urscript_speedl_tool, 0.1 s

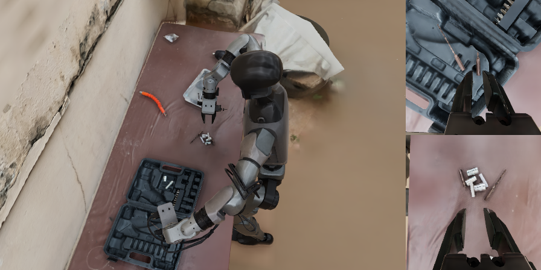R 30 1067 797, -3 89 -46, -100 2 10, 26. L -97 1077 340, -12 93 34, 94 0 34, 14. Camera 1119, 1 83 56, 100 -1 0

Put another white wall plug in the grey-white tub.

speedl(in_tool([0.020, -0.004, 0.005, -0.03, 0.06, -0.01]), a=5) # right
rq_move(171) # right
speedl(in_tool([0.003, 0.005, -0.037, 0.02, -0.02, 0.00]), a=5) # left
rq_move(214) # left
